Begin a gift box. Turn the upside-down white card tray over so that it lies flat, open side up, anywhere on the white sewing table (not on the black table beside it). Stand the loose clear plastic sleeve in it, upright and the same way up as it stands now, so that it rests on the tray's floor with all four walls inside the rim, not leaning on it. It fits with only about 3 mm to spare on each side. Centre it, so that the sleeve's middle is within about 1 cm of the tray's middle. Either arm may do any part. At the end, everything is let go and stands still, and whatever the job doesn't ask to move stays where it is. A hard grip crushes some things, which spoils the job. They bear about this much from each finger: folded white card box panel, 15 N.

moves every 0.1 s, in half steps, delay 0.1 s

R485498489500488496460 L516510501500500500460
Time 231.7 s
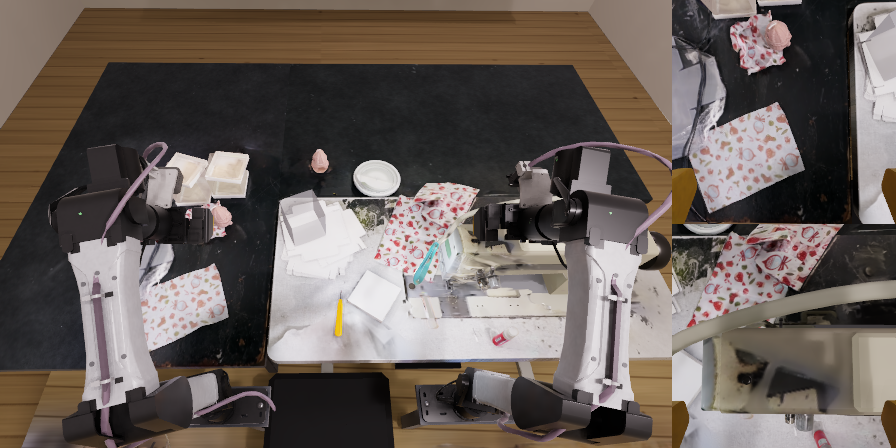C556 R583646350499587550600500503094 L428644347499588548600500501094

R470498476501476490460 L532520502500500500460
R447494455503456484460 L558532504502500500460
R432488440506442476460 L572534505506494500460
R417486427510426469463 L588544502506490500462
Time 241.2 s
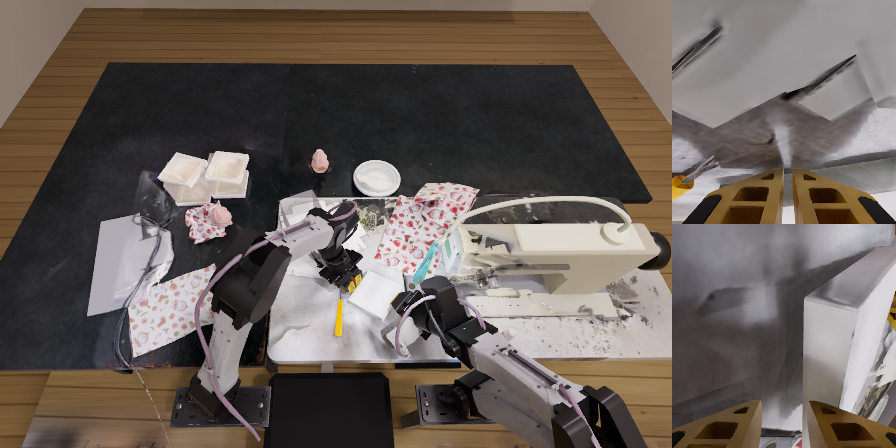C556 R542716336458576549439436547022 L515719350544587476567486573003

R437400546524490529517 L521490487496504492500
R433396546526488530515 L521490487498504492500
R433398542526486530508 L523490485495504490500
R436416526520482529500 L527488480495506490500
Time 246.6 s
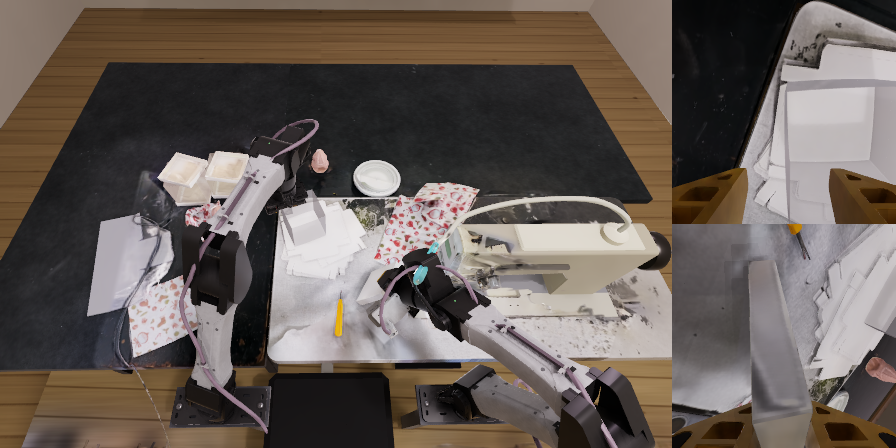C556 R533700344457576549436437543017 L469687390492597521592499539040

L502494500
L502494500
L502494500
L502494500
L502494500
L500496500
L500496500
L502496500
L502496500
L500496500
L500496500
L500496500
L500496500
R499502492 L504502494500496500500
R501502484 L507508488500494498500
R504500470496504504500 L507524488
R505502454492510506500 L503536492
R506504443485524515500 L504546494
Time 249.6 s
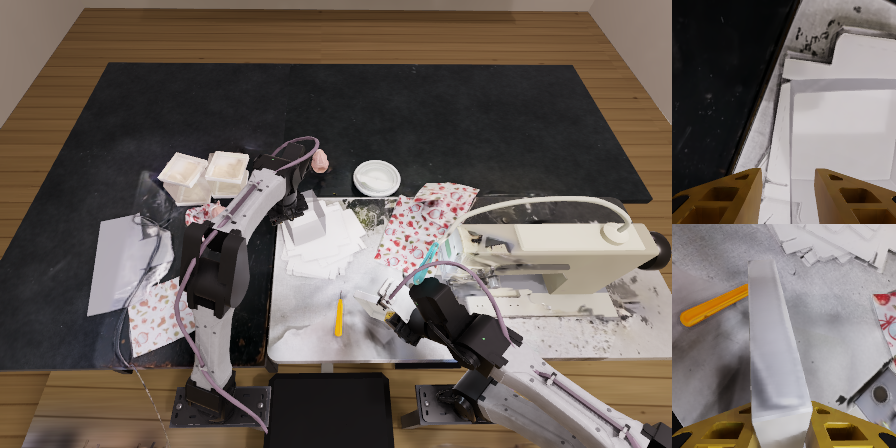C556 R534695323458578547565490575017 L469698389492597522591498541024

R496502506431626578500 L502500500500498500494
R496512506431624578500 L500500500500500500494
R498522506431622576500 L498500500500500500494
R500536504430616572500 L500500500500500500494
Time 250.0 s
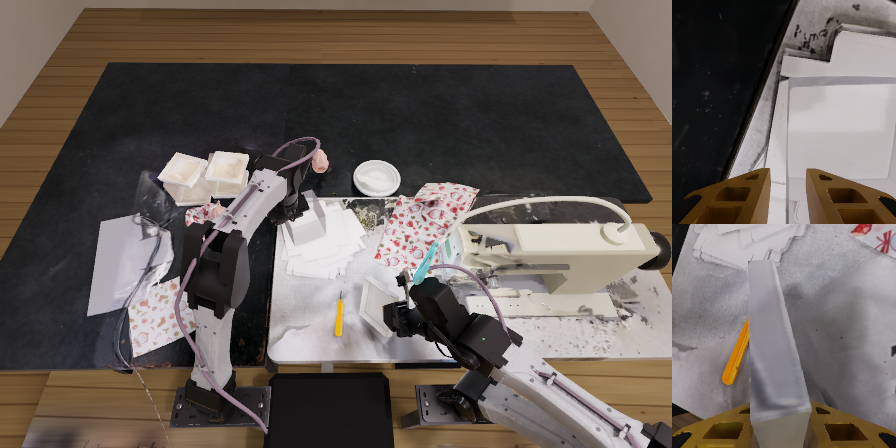C556 R532694324456577547590538521017 L470698388493597522591498542016

R504550498430610569500 L500500500500500500495
R506552496436602562500 L500498500500500500495
R506552496440594558500 L500496500500500500495
R506548498449578547500 L500484500500500500495
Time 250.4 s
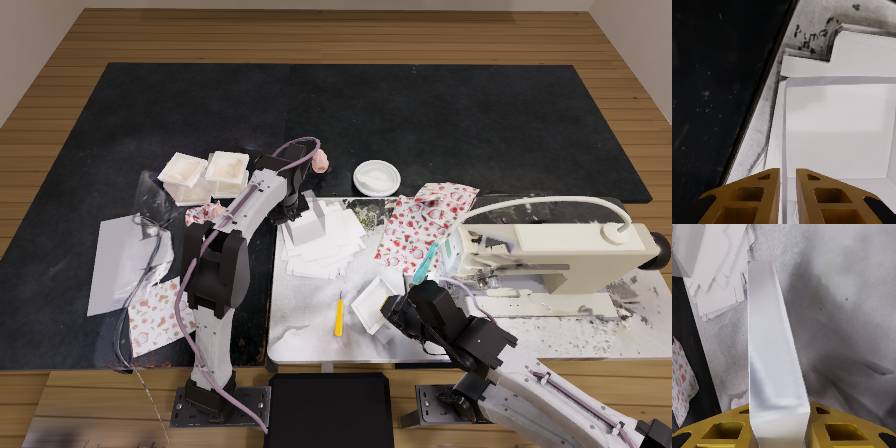C556 R530696324455576547568564463017 L470698388493597522591498542004

R506546498456566539500 L500472500
R513558483469544524500 L500458502
R520572471479526511500 L503446510
R524578466486514503507 L503448516506500500500
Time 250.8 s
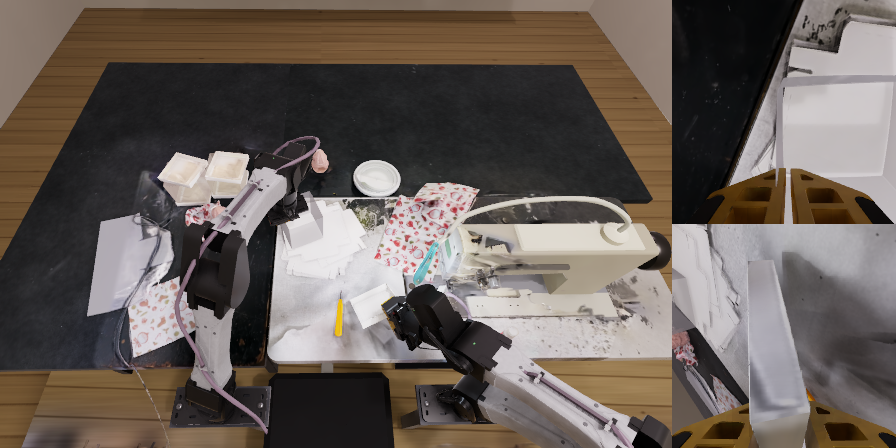C556 R530701324454576547540565435017 L469695387492598519591500542001

R520568473492510501507 L503456516506500500500
R517562481496506498512 L503474512
R517560485496506496509 L503486512
R515554487498506496500 L503490510502500500507
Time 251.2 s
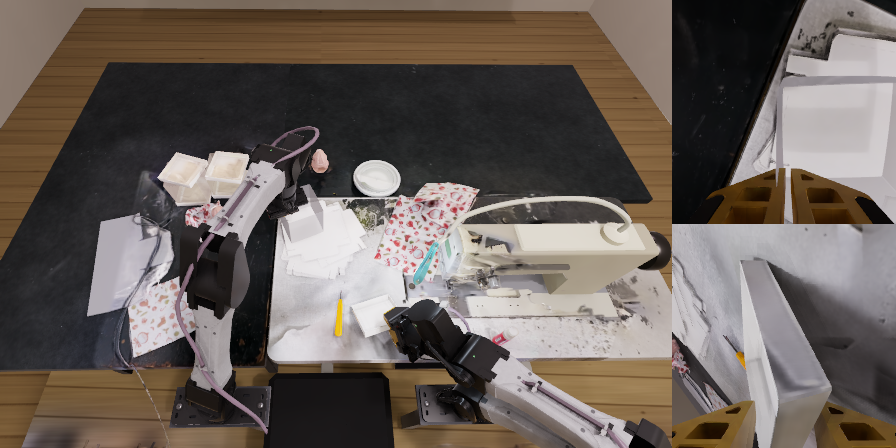C556 R532709321453575546536564432029 L469690388492597521591499542001

R513546489498504496500 L503490510
R519536481498504496500 L503492510
R524526472498504494500 L505494510
R530520462498504494500 L502498508
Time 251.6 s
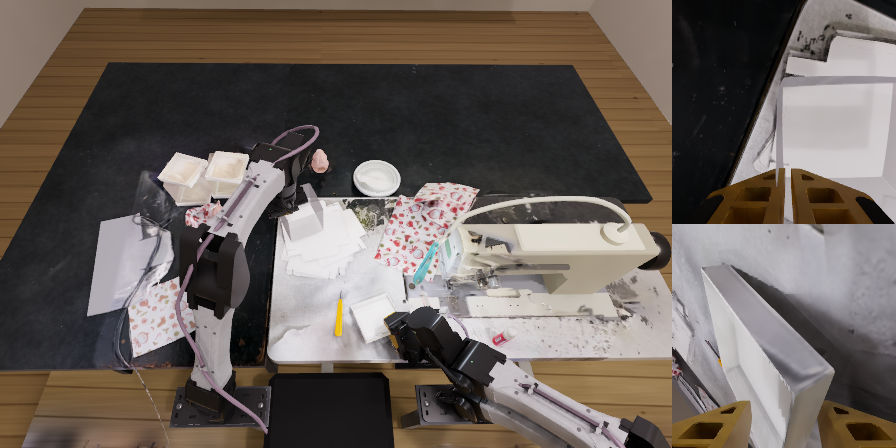C556 R533713318453576546536563432031 L469689388492597522591498542002

R530512462498506496500 L502504504
R523502450498490494500 L502510502
R514492439498472494500 L502512502
R485486427500456498500 L500512500
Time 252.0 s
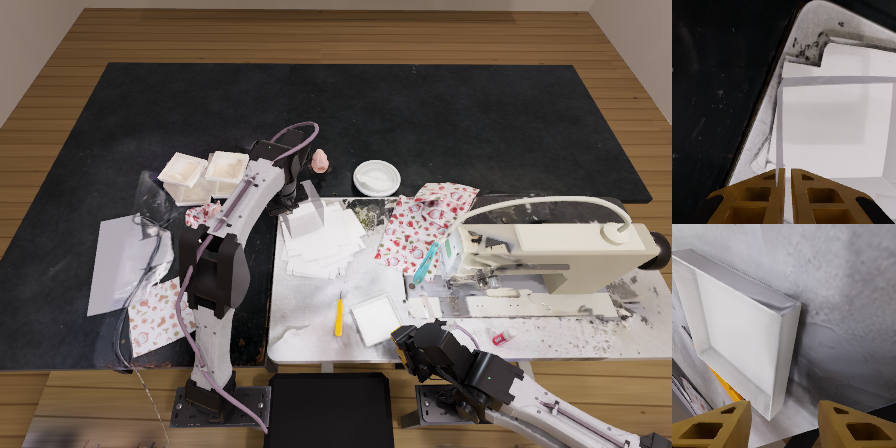C556 R537714309453578541542560432031 L470687389492597523591497542002

R457476419502444504500 L500510500
R444480413502440506500 L500506500
R449488417502446504500
R460492438502462504500
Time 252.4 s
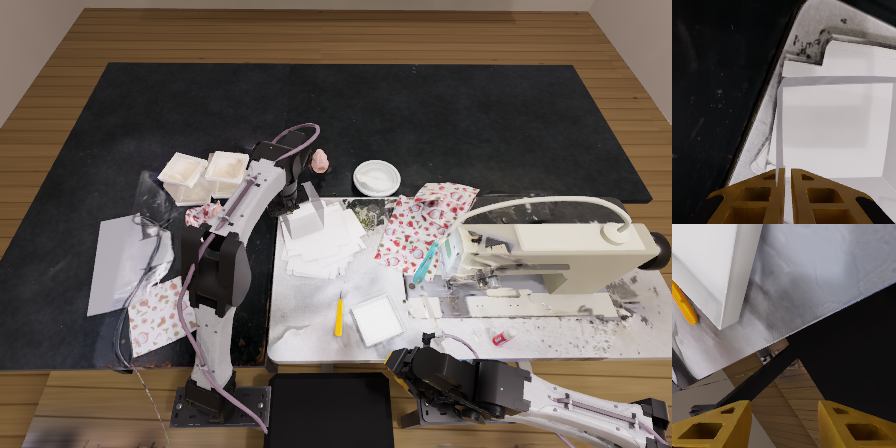C556 R531712293442578522562561450031 L470689389492597522591498542002

R471496456502474502500
R485496483502490502500
R492498497
R496500504
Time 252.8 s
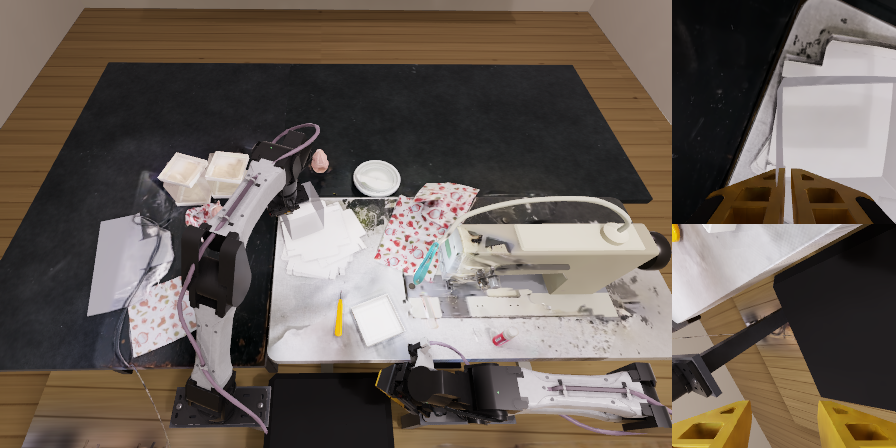C556 R527712285437577512568562462031 L470689389492597522591498542002

R496500504
R498500504
R498500504
R498500504
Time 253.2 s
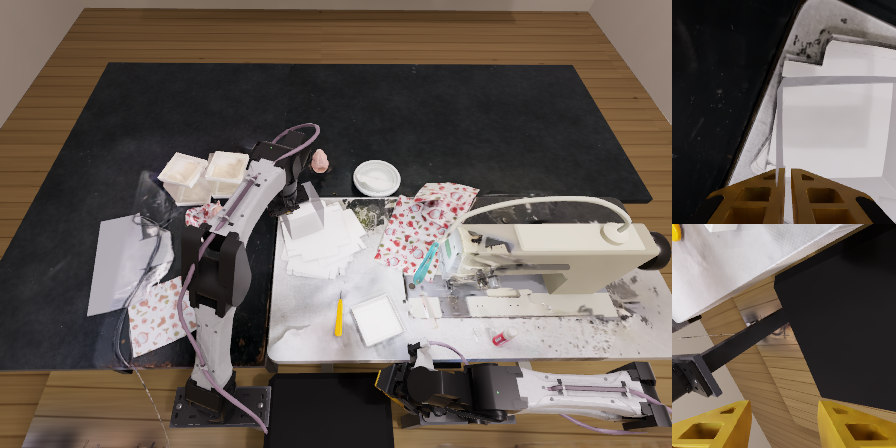C556 R527712285437577512568562462031 L470689389492597522591498542002

R498498504
hold
hold
hold
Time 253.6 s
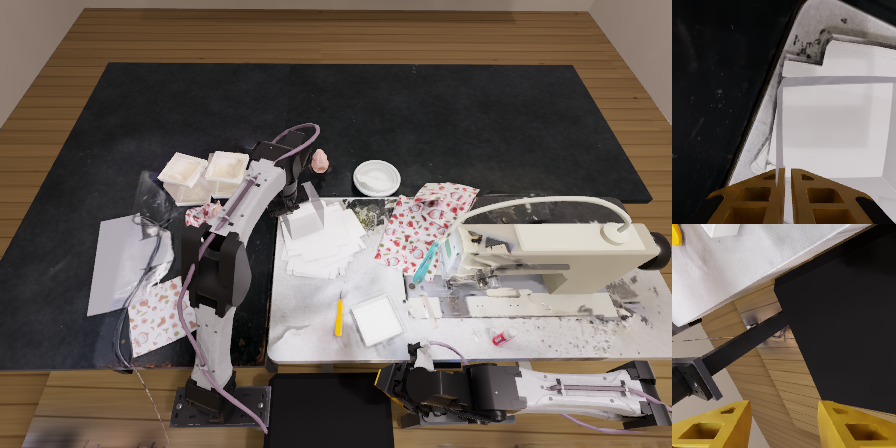C556 R527712286438577513568562462031 L470689389492597522591498542002

L513498487498512498500
L525498476496522498500
L547494455492542501500
L564492434490556499500
L577482419490570497500
L583470415492576493500
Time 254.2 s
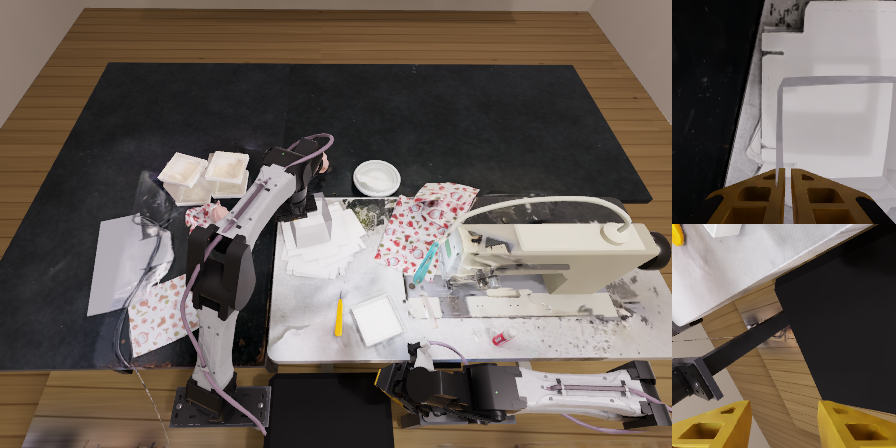C556 R527711286437577513568562462031 L477691383493598518597502525002

L585466413494580492500
L583472411494582492500
L582480407494584492500
L582484409493584490500
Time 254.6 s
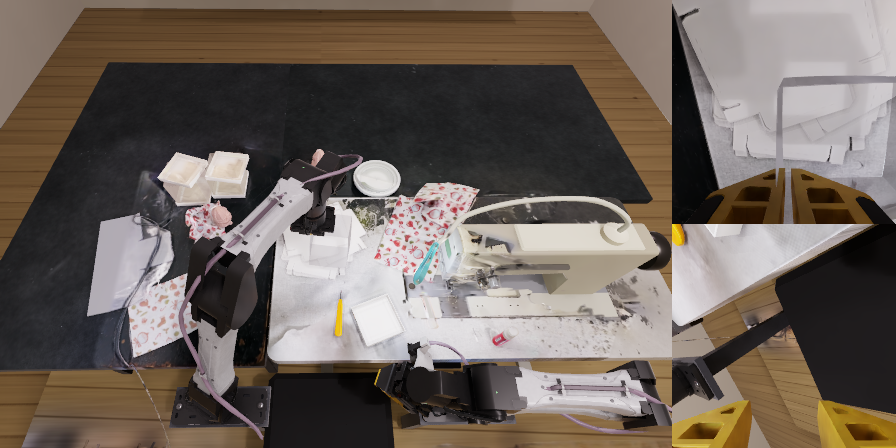C556 R527711286437577513568562462031 L491688370501599515599501486002

L582486409497584488500
L585488411499584488500
L582488407499586488500
L582490409501584488500
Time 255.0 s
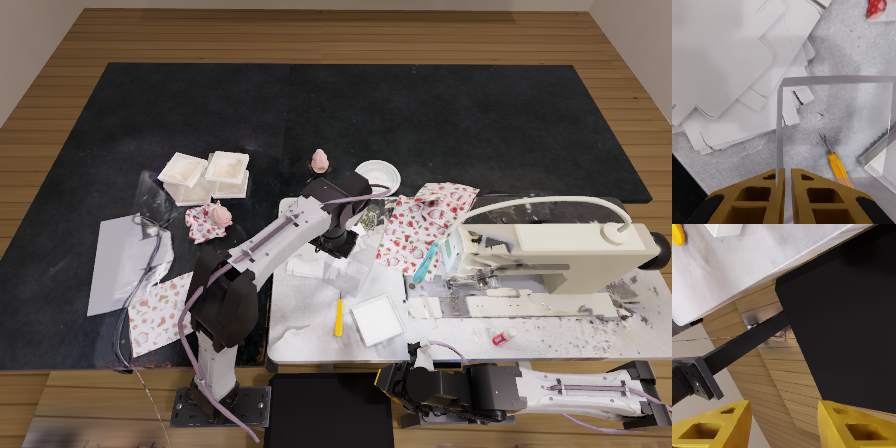C556 R527711286437577513568562462031 L505688356508599511585499448002

L577492413501580486500
L571492417501576486500
L558490426501566488500
L548490435503558488500
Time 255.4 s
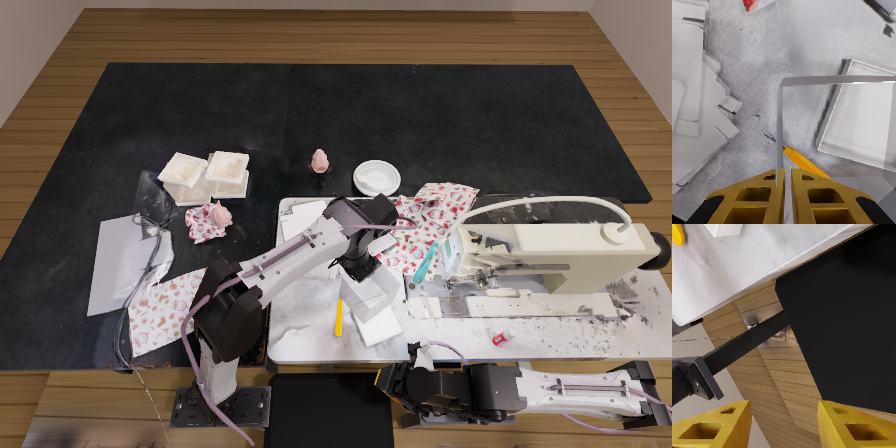C556 R527711286437577513568562462031 L518689344515599507559497419002

L535488448503546488500
L525488456501536490500
L512486469499524490500
L505486478499516492500
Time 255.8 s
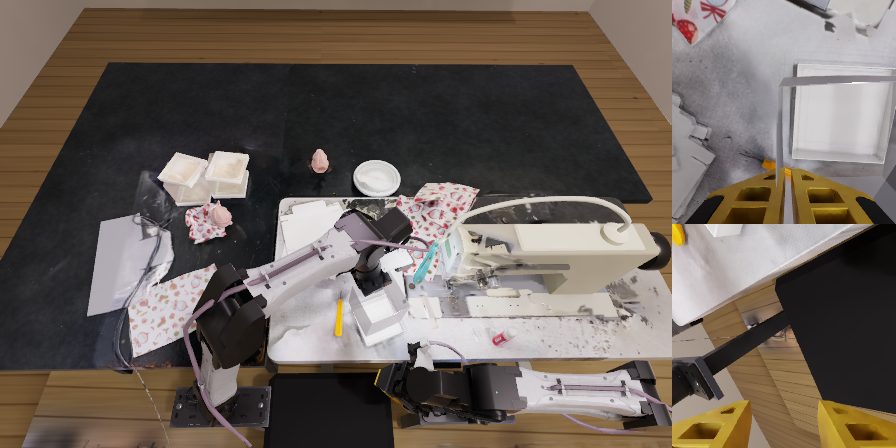C556 R527711286437577513568562462031 L524690338518598505541497409002

L501486482498510492500
L499486484498508492500
L499486484498508492500
L499486484498508492500
